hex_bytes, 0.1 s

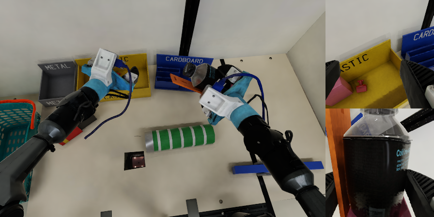R 165 496 314, -22 46 86, 44 -74 51, 75. L -130 535 404, 26 47 85, 92 14 -36, 78. Camera 706, 2 91 42, 100 -2 0

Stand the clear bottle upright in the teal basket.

81088B7F67588226FF9D28B58A47AE7918CF8DD2F5
